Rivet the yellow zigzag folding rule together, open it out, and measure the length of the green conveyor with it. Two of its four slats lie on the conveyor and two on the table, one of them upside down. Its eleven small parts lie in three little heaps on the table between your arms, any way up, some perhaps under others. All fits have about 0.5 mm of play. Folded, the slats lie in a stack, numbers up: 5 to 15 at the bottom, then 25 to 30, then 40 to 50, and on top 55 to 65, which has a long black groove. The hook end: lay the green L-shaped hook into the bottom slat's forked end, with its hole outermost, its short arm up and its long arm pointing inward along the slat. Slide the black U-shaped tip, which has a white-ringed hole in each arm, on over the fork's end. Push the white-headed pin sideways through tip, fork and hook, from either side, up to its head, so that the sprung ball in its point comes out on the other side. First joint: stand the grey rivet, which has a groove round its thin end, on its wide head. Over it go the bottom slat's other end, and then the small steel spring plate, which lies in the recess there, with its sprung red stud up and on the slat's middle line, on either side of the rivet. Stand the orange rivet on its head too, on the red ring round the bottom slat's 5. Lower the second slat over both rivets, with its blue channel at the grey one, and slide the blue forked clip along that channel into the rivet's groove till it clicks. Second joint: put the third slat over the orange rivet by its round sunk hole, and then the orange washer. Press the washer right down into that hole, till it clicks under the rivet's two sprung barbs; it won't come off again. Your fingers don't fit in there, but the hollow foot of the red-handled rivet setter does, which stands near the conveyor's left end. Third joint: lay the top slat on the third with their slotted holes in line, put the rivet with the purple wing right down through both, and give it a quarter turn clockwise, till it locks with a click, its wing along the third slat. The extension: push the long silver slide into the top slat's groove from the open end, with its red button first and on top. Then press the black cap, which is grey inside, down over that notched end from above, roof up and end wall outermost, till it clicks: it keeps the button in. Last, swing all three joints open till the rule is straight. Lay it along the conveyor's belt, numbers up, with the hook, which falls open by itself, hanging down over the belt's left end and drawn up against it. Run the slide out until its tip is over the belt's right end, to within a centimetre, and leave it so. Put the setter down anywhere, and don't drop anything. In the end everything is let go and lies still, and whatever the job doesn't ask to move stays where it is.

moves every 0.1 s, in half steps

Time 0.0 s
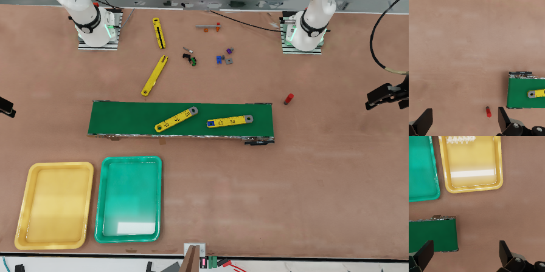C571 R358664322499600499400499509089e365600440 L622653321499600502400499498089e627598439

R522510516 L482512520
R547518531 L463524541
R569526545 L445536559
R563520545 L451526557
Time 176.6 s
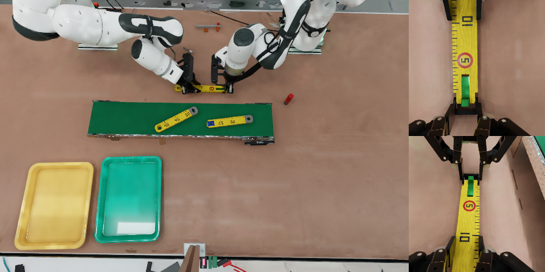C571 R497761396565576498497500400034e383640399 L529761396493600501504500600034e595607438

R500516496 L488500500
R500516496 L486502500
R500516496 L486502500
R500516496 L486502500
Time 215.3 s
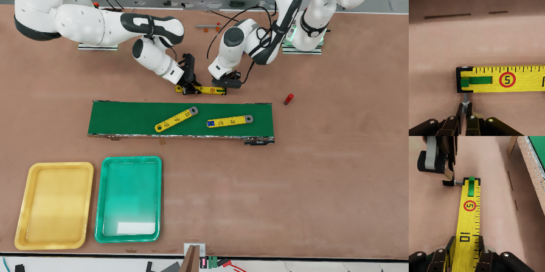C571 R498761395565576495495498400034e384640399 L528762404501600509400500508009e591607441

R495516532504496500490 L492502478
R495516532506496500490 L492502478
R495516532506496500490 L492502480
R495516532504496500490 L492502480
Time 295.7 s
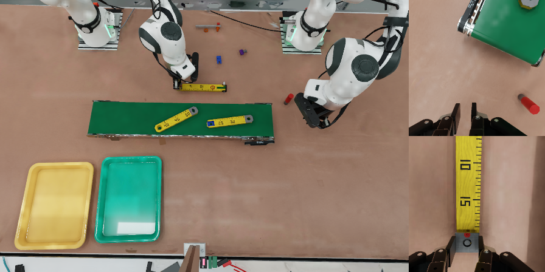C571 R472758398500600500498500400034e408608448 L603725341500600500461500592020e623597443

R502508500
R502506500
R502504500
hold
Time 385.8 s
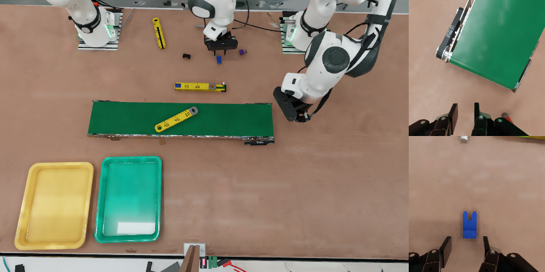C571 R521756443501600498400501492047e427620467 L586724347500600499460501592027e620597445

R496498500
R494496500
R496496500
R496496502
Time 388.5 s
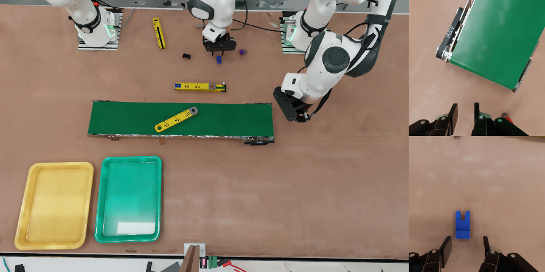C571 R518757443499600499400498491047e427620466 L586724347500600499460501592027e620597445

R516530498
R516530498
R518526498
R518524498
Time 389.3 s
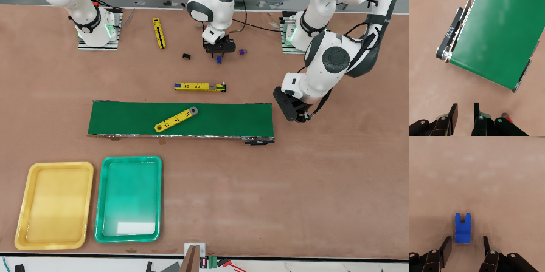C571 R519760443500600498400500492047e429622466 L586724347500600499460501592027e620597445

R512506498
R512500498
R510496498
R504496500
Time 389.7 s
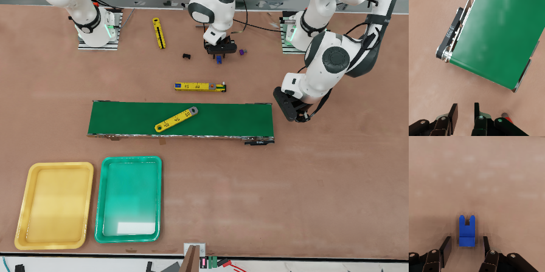C571 R520761443501600498400500491047e430623466 L586724347500600499460501592027e620597445

hold
R496500502
R496500502
R496500502
R496500500
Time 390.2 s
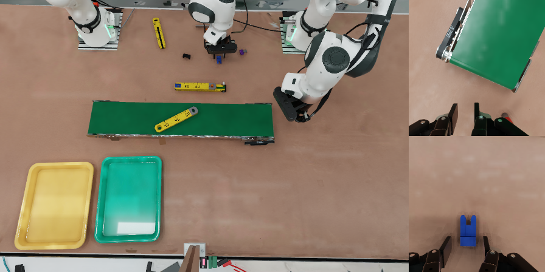C571 R520761443500600498400500491047e430623466 L586724347500600499460501592027e620597445

hold
hold
hold
hold
R500498500500500500460
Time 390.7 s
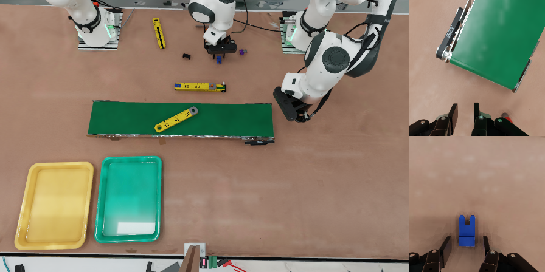C571 R520761443500600498400500491046e430623466 L586724347500600499460501592027e620597445

R500498500500500500460
R500498500500500500460
R500500500500500500471
R498500500500500500479
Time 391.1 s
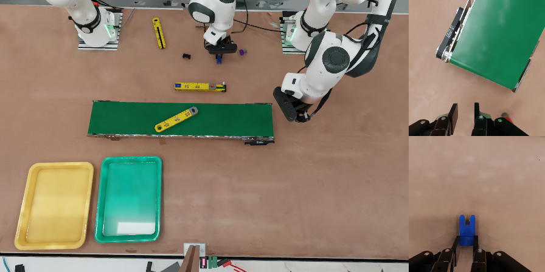C571 R520761443500600498400500491021e430623466 L586724347500600499460501592027e620597445

R498500500500500500479
R498500500500500500479
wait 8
R498486500 L476504518500504506527
R498474500 L451506535500508512527
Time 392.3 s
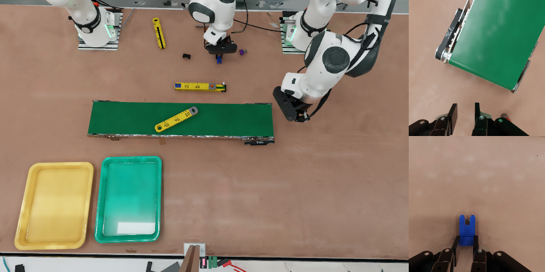C571 R520761443500600498400500491022e430623466 L584725347499600500461500592034e620597445

R496462500 L431510551500512516526
R484446490500492500490 L421514563498514518514
R470434483500484500490 L419514567496514520500
R454428475500478500490 L421510571494514522500
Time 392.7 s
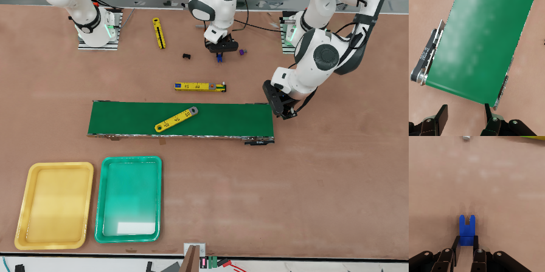C571 R520756442500600499401500487022e427621465 L572727354490600502468495594054e618597446

R435442469498472500490 L425506573492514522500
R423458465498468500490 L427502575492514522500
R415472464496464500490 L429500577492514522500
R415482462496462500490 L429500577492512522500
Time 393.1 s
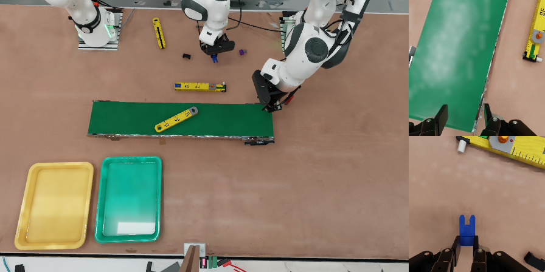C571 R512752437500600501404500472022e422615463 L559729362480598502475493597054e617596448

R417486461494462500490 L431500575492512522500
R421486463494462498490 L431500575490512522500
R423486465494462498490 L433502573490512522500
R423484467494462496490 L433502573490512520500
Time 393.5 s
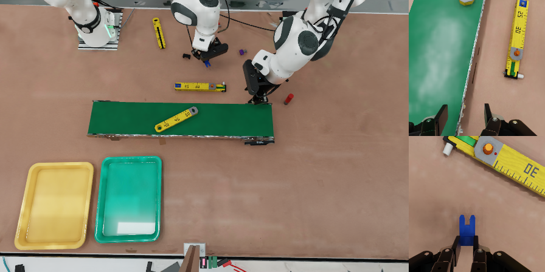C571 R502752431499600501411500455022e417612460 L546730372468595502483492598054e616596450

R423484467494460496490 L435502573490512520500
R423484467494460496490 L437502571488512518500
R423482467494460498490 L439504569488512518500
R425482467494462498490 L441506567488512518500
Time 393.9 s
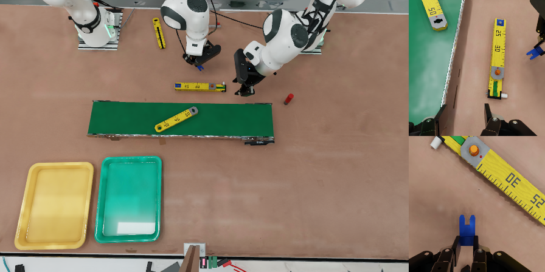C571 R492752425500600501421500439022e412609458 L533731382458591503491493599054e614596451

R425482467494460496490 L441510565488512518500
R425484467494460496490 L443514561488510516500
R425484467494460496490 L445520557488510512500
R423484467494460496490 L453544549488508510500
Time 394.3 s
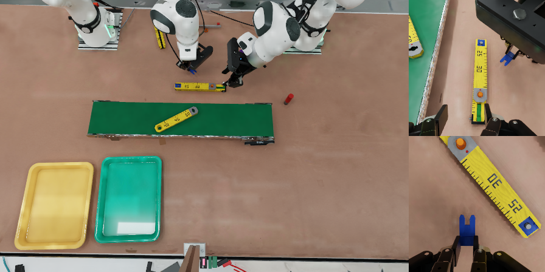C571 R483752419500600501434501425022e407606456 L522731392447585503498496600054e611596453

R421482465494458496490 L455562541490506508500
R427482469494462498490 L462570527490506504500
R423482467494458498490 L468586513492504500500
R421482465494456496490 L470596503492502498500
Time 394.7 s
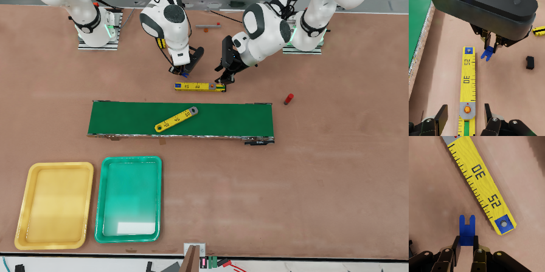C571 R473752413500600502450501413022e402604454 L514738398441580503502498600054e603599450

R431484471494462496490 L480586496492500496500
R425484467494460496490 L484576494494500492500
R419484463494456498490 L486564492496498492500
R433484471494462498490 L492544492496498492500
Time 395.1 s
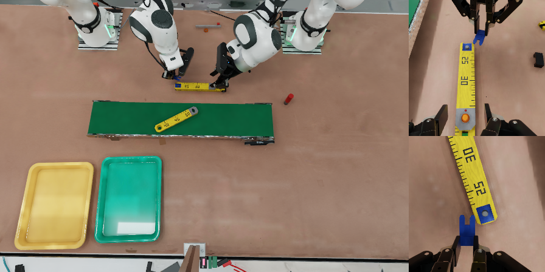C571 R464752407500600502468502405022e398602452 L510748399440580503503499600054e595604446

R427484467494462498490 L498534494496498492500
R429484467494460496490 L502528496496498492500
R435484471494464496490 L508522496496498492500
R446496473494468496490 L512520496496498492500
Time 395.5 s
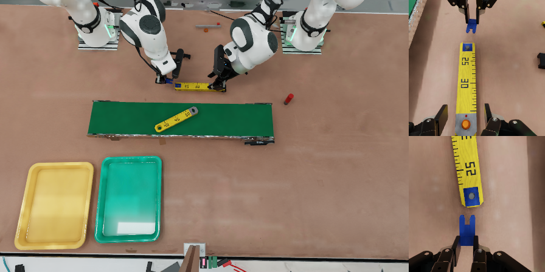C571 R455752401500600502486502401022e394601451 L508750398440580503504499600054e592606444

R458504479494470498490 L514518496496498492500
R472508485494476498490 L516516498496498492500
R490510490494484498490 L516514498496496492500
R504510494494490498490 L516514498496496492500
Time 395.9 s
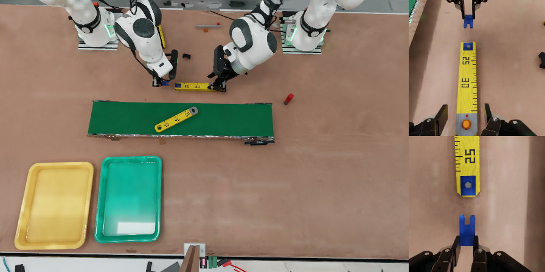C571 R452753399501600502496502400022e393601450 L508751398441580502503499600054e591606444

R512512498494494500490 L514512500496498494500
R516516498494496500490 L510510500
R518516498494496500490 L508506498
R522516496494496500490 L506502496
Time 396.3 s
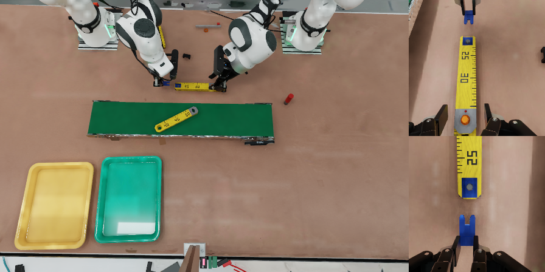C571 R452754400501600502497502400022e394601450 L509752399443582501502501600054e590607444

R524516494 L504498496
R524514494 L502496496
R520512494
R516508494e510508488
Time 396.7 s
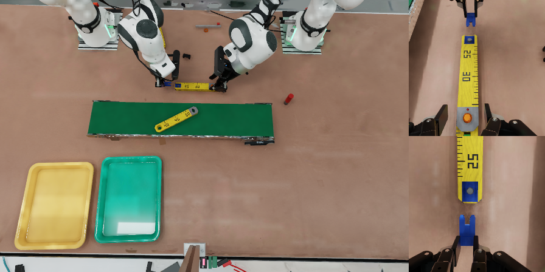C571 R454755400501600502498502400022e396602449 L510752398443582500502501600054e590607444

R514506494e506506490
R512504492 L498496502
R506504490
R504504494
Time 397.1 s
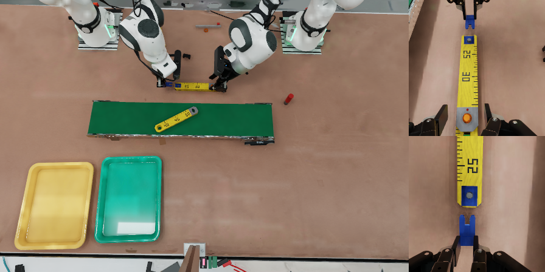C571 R455756399501600500499500400022e396602448 L509752398443582500502501600054e590607444

R502504496
hold
hold
hold
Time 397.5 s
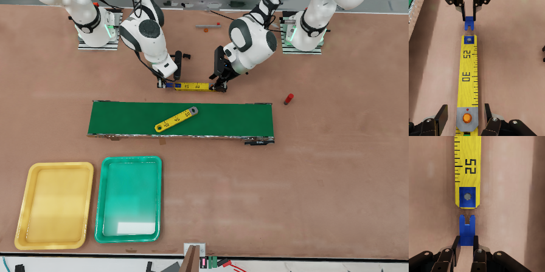C571 R456756399501600499498499400022e397603448 L509752398443582500502501600054e590607444

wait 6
L494506502
L488514502
L484524500
L480532500
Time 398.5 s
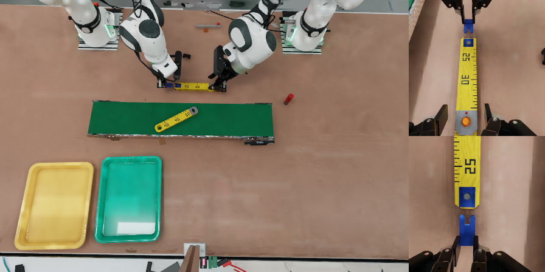C571 R456756399501600499498499400022e397603448 L508752398442581501502501600054e590607444

L484534498
L484542496
L486544496
L486544494
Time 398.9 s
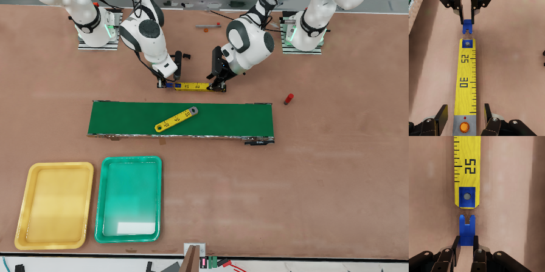C571 R456756399501600499498499400021e397603448 L506754399441581501502501600054e588608444

L488540494
L488538494
L486538496
L488536496
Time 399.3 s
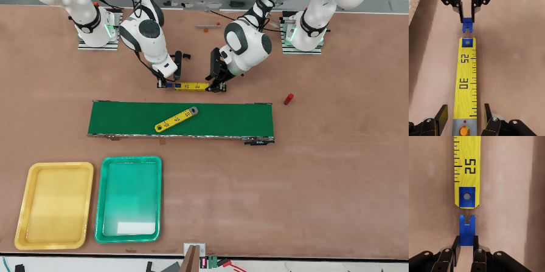C571 R456756399501600499498499400021e397603448 L505756399441581501502501600054e586610443

L490534496
L492532496
L494530496
L496528496
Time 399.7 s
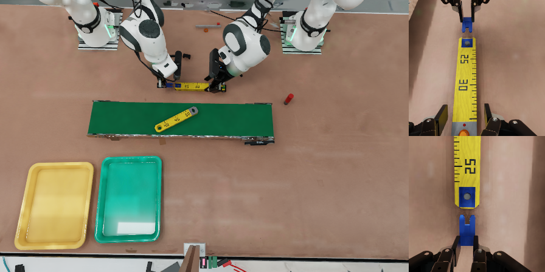C571 R456756399501600499498499400021e397603448 L504757399441581501502501600054e585611443

L498528496
L498526496
L498526496
L498524498
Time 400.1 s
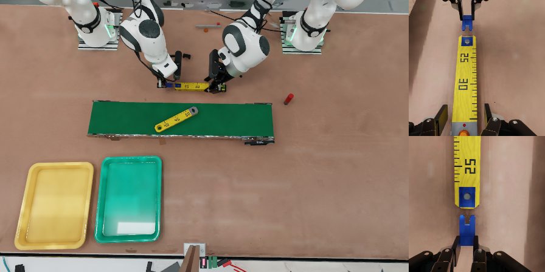C571 R456756399501600499498499400021e397603448 L504759398442581501502501600054e584612442

L498518498
L498510498
hold
L500496498
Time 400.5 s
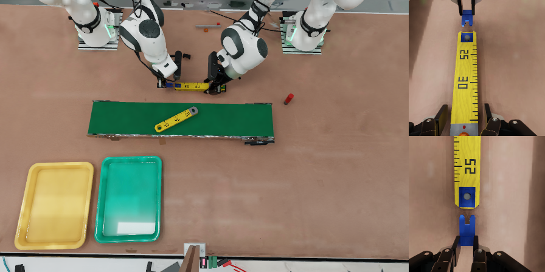C571 R456756399501600499498499400021e397603448 L503761398442582501503501600054e582613441

L502494500
L504494500
L504494502
L504494502
L504494502
L504494502
L504494502
L502494502
L502494502
L502494502
L502494502
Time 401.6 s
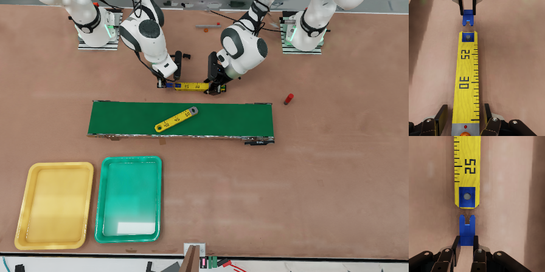C571 R456756398501600499498499400021e397603448 L503761398443582500502501600054e582613441

L502494504
L502496504
L504498504
L504500504
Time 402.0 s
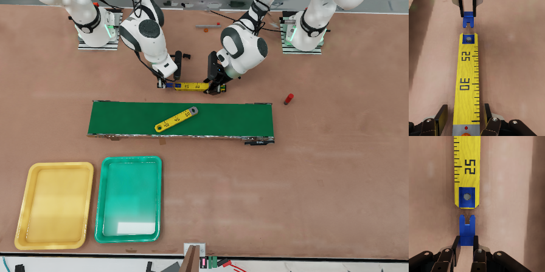C571 R456756398501600499498499400021e397603448 L503760398442582500502501600054e583613441

L504500504
L504500504
hold
hold
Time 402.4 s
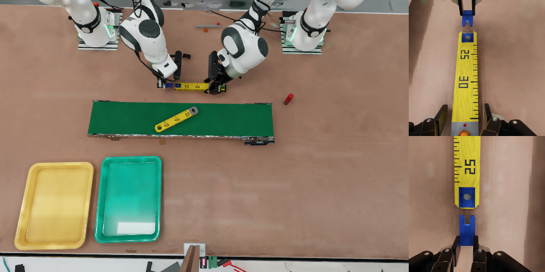C571 R456756398501600499498499400021e397603448 L504760398443582500502501600054e583613442

hold
hold
hold
L498500500500500500460
L498500500500500500460
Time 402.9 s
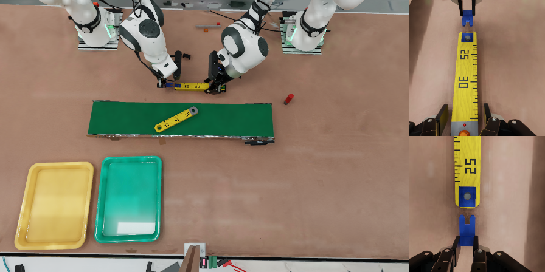C571 R456756399501600499498499400021e397603448 L504760398443582500502501600045e583613442

L498500500500500500460
L498500500500500500463
L498500500500500500466
L498500500500500500466
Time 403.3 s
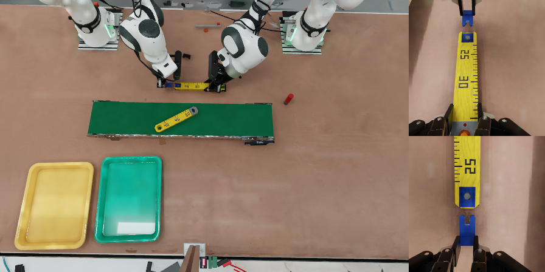C571 R455756399501600499498499400021e397603448 L504760398443582500502501600035e583613442

L498500500500500500466
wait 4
L498504500
L498508500
L498512500
L498516498
L498516498
L500516498
